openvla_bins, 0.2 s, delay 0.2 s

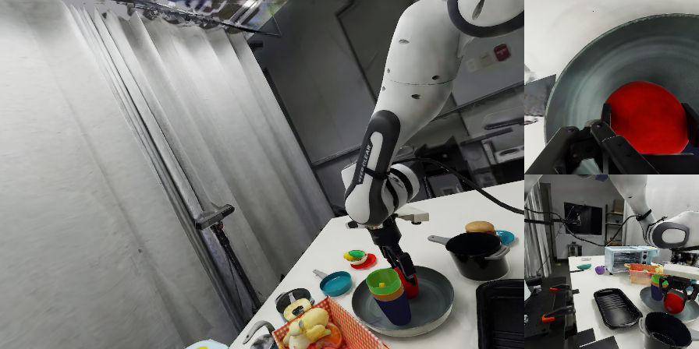R 388 280 700, 43 90 6, -1 7 -100, 64. Camera 519, -43 -90 -7

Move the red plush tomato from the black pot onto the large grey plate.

128 128 128 128 128 128 243
